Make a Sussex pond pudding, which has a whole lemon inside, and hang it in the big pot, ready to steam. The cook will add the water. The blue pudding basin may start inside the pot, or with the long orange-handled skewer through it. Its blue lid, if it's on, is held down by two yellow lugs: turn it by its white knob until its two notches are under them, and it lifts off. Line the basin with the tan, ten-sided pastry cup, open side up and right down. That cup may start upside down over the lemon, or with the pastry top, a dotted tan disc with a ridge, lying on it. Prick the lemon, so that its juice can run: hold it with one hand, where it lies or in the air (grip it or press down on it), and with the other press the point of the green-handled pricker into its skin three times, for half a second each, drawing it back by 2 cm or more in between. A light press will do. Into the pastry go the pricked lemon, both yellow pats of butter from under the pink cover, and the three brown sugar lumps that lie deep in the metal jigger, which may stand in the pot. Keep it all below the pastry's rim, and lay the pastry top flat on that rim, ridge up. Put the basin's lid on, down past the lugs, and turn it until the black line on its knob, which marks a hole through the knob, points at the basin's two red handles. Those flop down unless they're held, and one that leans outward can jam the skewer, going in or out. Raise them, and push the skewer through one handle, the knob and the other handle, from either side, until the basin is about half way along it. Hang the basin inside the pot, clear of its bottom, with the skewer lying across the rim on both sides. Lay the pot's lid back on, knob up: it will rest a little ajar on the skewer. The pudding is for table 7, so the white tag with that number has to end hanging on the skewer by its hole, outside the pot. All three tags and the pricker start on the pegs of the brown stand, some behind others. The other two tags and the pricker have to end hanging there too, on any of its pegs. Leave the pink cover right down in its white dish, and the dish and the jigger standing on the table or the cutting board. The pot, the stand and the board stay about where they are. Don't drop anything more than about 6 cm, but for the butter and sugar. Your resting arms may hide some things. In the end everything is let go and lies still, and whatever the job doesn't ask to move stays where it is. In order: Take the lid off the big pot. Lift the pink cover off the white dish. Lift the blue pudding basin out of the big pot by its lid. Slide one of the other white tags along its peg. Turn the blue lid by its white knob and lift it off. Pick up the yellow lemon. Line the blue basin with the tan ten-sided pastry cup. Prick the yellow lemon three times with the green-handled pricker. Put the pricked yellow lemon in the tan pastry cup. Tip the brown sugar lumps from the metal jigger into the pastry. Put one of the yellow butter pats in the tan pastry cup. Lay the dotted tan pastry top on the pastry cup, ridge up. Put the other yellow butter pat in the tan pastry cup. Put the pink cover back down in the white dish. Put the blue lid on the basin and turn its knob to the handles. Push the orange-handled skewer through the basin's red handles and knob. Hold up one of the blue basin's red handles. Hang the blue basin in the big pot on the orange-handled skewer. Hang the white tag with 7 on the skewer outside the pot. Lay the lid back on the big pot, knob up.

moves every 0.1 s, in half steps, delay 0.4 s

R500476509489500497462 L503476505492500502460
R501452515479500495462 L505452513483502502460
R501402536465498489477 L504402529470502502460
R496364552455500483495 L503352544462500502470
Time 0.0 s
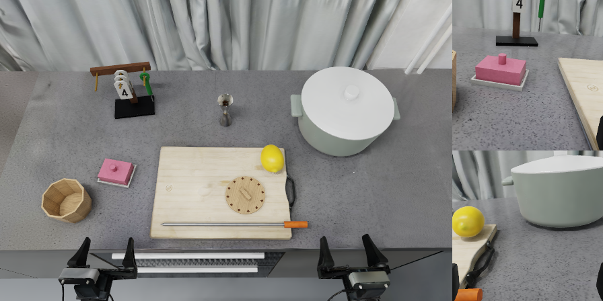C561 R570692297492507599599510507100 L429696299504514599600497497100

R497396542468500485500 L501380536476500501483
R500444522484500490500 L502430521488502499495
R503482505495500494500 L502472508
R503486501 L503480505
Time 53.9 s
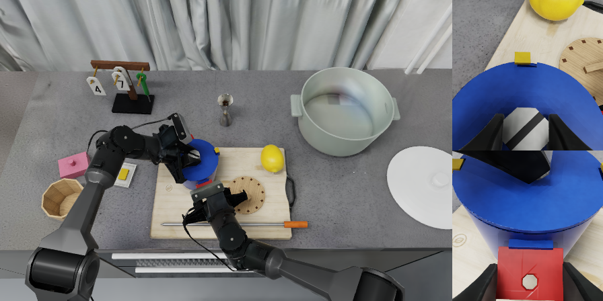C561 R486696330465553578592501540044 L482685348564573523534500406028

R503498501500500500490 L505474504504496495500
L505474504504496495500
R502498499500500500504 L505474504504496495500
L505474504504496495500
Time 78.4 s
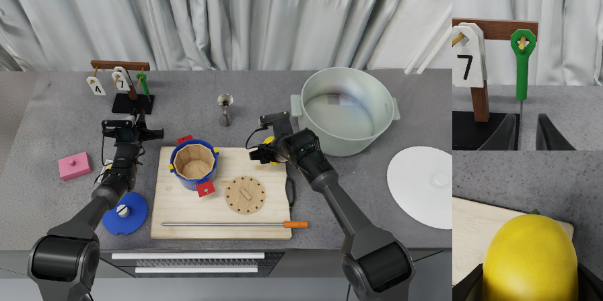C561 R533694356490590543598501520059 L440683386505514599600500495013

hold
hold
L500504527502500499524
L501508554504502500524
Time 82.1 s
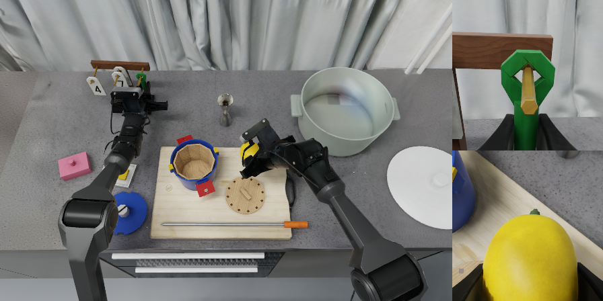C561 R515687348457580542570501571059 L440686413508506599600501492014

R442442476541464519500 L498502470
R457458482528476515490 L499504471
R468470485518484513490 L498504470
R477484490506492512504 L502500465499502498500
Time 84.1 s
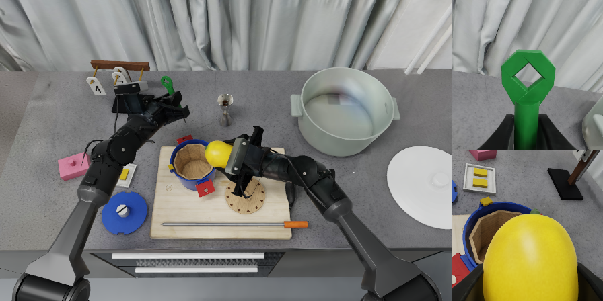C561 R497670341426552543532471590059 L475647371546532583584455470014

L529532499482508496500
R499500498500500500490 L522538507484506499500
L518538509487504500500
R500500500500500500504 L517542511487504500500
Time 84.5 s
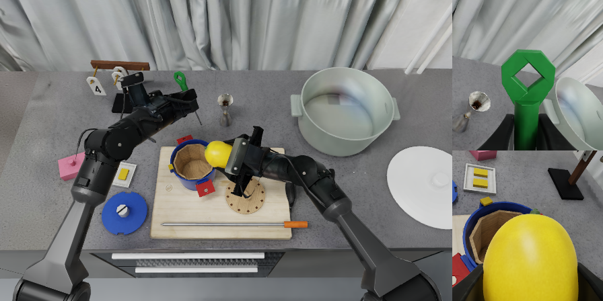C561 R497670341426552543532471590059 L483639364555534576577444469014

L515544512487504500500
R500500500500500500490 L515544512487504500500
L514538510488504499500
R500500500500500500504 L510524506493502499500
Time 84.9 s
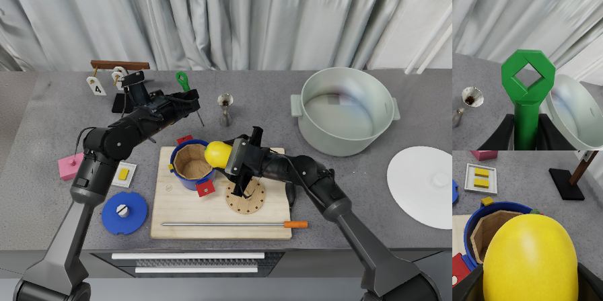C561 R497670341426552542531471590059 L484638363557535575576443469014

L505510502
R500500500500500500490
hold
R500500500500500500504
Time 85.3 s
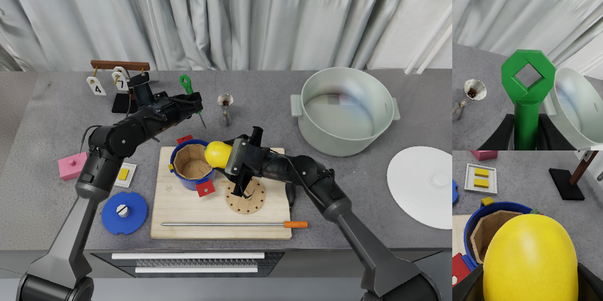C561 R497670341426552542531471590059 L485643364557539572576442471014

L506520490
R500500500500500500490 L512538480
L514540475
R500500500500500500504 L511526474
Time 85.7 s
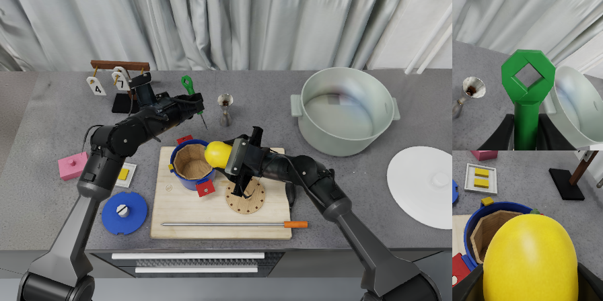C561 R497670341426552542531471590059 L486643364558539572576441471014

L509510477
R500500500500500500490 L504504482
L504502487
R501498502500500500504 L505502488
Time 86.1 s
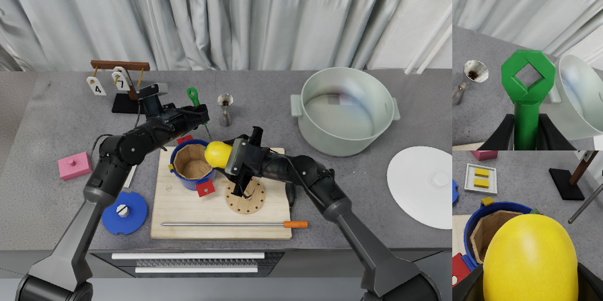C561 R497670341426552542531471590059 L488652361558542570576441472014

L506502490
R501498502502500499490 L504502491
L504502491
R501498502502502499504 L504502491
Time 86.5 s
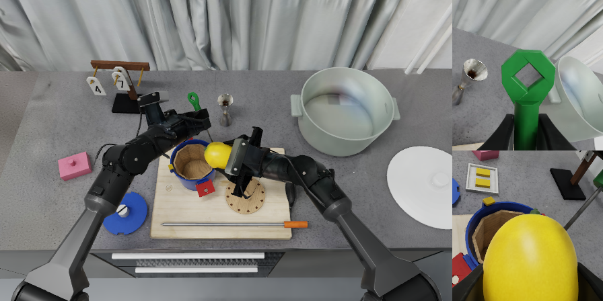C561 R497671340425552542531471591059 L488652360557539572576442472014

L503502492
L503502494
R502496504501502502490 L504502495
R502496504 L503504496
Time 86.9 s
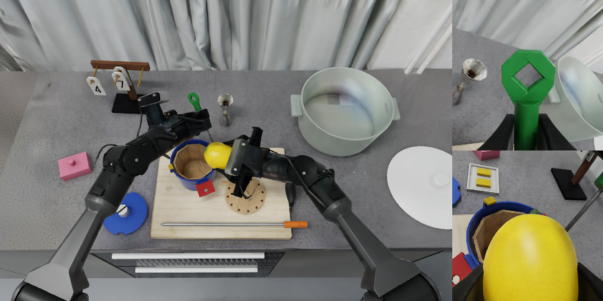C561 R497671340425552541531471591059 L489652359557539573576442471014

R502496504501502502504 L501504497
R502496504
R502496504501502502490
R502498504
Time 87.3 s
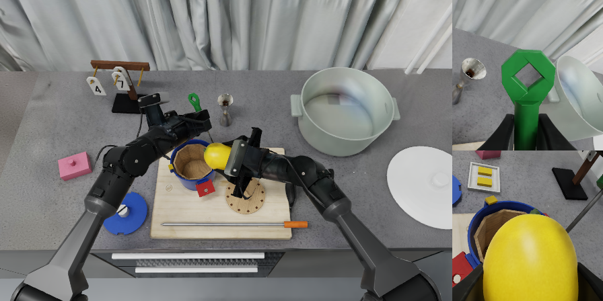C561 R497671340426552541530471591059 L489652359557538572576442471014

R502498504500502500504
R502498504
R502498504
R502498504500502500490
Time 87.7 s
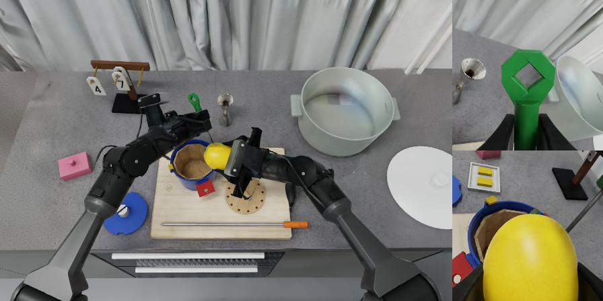C561 R497671340426552541530471591059 L489652359557538572576442471014

R502498504
R502498504502500499504
R502498504
R502498504502500499490
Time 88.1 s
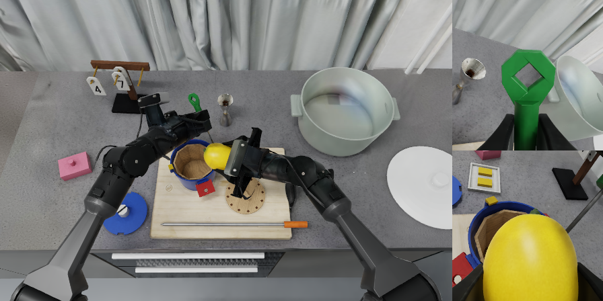C561 R497671340425552541530472591059 L489652359557538572576442471014

R502498504
R502496504503500501504
R502496504
R502498504501500502490 L490480516
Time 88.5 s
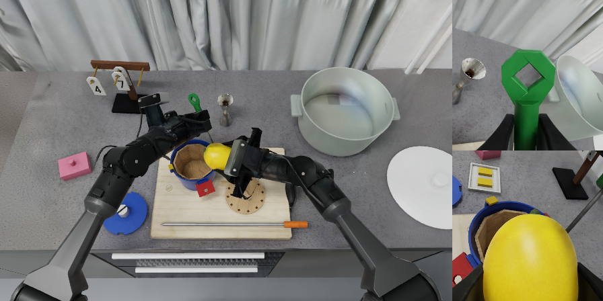C561 R497671340426553541530472591059 L489652359557538572576442471014

L481458533
R501498502498502501504 L476448540
R498502496 L471448544
R494510488495496498490 L473460539504494498500
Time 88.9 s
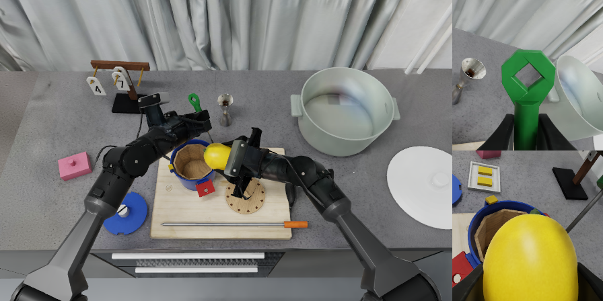C561 R497671340426552541530470591059 L489651359558539572576442471014

R493514483496494497490 L476470531506492499500
R493514483496494497504 L488494511507492496500
R494514485496494497500 L496512497509490495500
R495510487496494497490 L502518490510490497500
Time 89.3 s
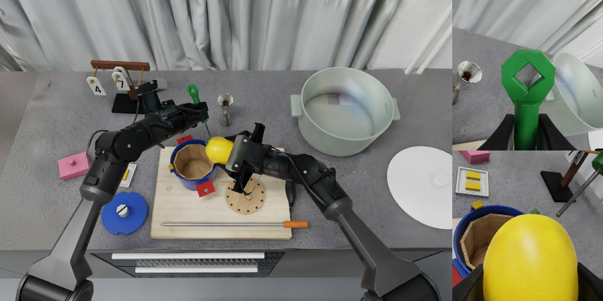C561 R498669343426550545534470589059 L488647361560542568575441470014

R495506491 L503506492512492496500
R496498497500498500504 L505500493511494494500
R498496501 L508504494509496495500
R499494503 L507502496504496495500
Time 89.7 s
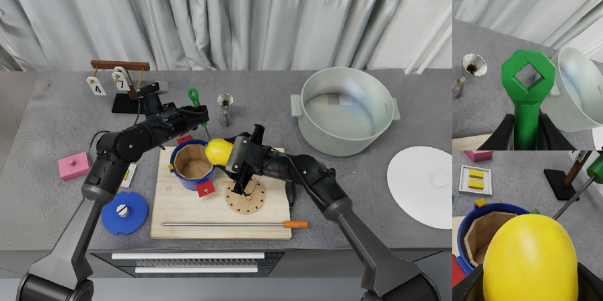C561 R498670341426551543533471590059 L488651360559544568576442472014

R498492505503502501490 L509500500
R498490505 L509500500
R498490505504502503504 L510500502
R498492505 L508500503
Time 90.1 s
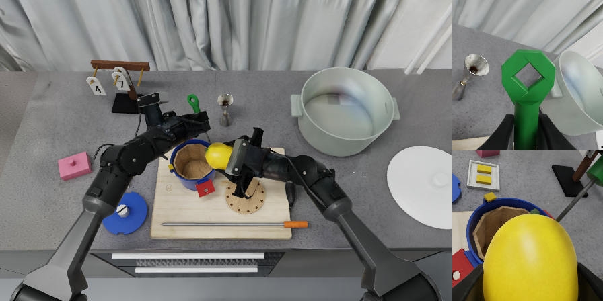C561 R498672340426553541531472591059 L488652358557540571577443471014

R498492505503502501490 L507500501
R497492504 L507500501
R498494501501502502504 L507502501
R498496501 L495478516
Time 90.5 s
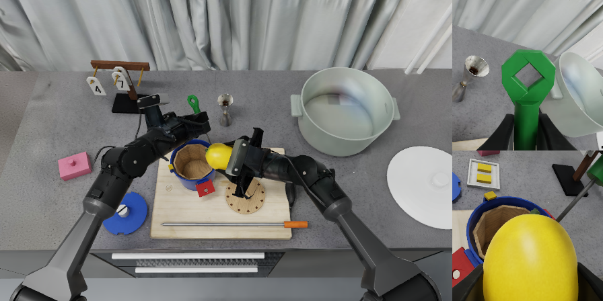C561 R498672340426553541530472591059 L488652358557540572577443470014

R498496501501500502490 L484456533
L478450541
R504504500497500499504 L467450544
R504512495 L464460539508494503500
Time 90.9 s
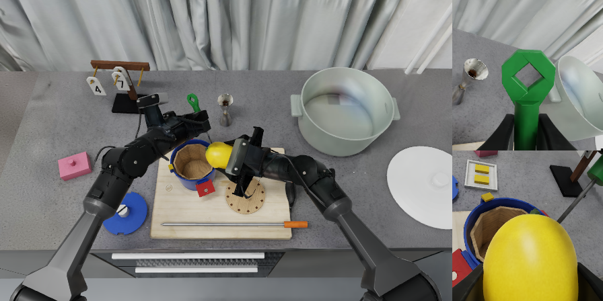C561 R497671341426553542531471591059 L488651359557539572576442471014

R503514494496498497490 L466466529510492502500
R503514494 L476490510512492501500
R503514494498498496504 L487510496512492501500
R503512494 L493516490512492501500
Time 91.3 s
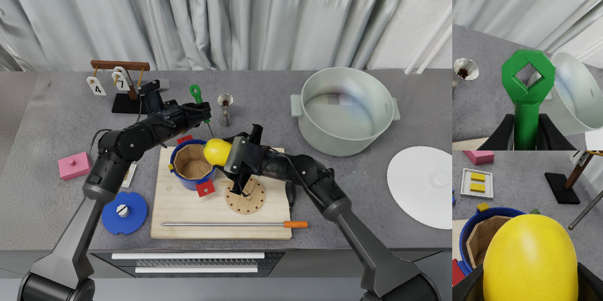C561 R497669341425550544533470590059 L489647361560542568574440472014

R503508496498498496490 L494506489513492500500
L494500489512494498500
R503492505503502501504 L495502491511496499500
R502490508 L492498497508498503500
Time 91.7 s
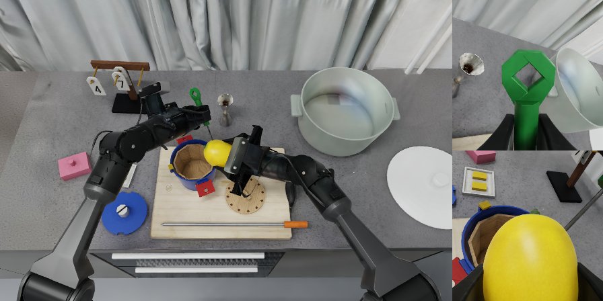C561 R497671340426552542532472591059 L489652360559544568575440473014

R500490509 L493496499505498502500
R500490509504504503490 L494498501
R502490508 L492498502
R502490508504502503504 L492498502
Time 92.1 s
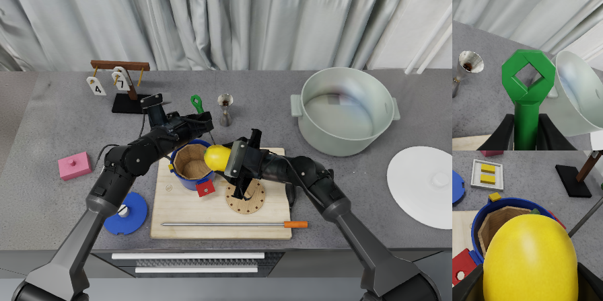C561 R497672339426554540529472591059 L490653358558540571575440472014

R501492506 L492500502
R501492506501502502490 L492500502
R501494506 L494502501
R500494504501502502504 L482480518
